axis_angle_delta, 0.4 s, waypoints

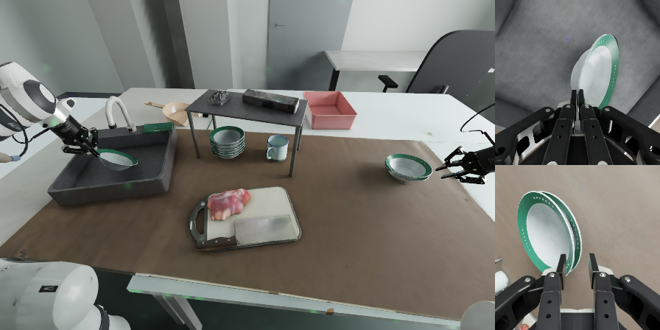R 569 -616 92, 42 39 -82, -60 -56 -57, 30. L 500 672 140, 20 -14 -97, 77 -58 25, 5. Camera -73 3 623, 75 11 -65, 12 -99 -2

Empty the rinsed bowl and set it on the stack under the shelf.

right position: 0.0 0.0 -0.1; rotation: 0.37 0.67 0.65 0.4; gripper: 3.0
left position: -1.2 0.6 3.7; rotation: 0.60 0.78 -0.18 22.6; gripper: 0.0
